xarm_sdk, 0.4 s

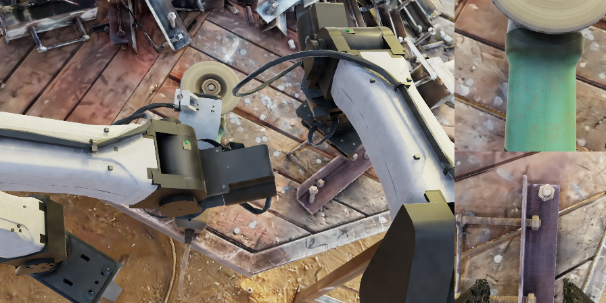R 362 -72 107, 26 -34 -90, -34 -91 25, 45. L 227 116 93, 56 26 -79, 41 -91 0, 94. Camera 0 0 701, 38 11 -92, 49 -87 10
right.set_servo_cartesian([362.0, -72.4, 107.4, 164.6, -20.7, -14.8])
right.set_gripper_position(406)
left.set_servo_cartesian([227.4, 116.5, 92.9, -179.7, -37.7, 24.2])
left.set_gripper_position(846)

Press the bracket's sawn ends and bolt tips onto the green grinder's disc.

finish()
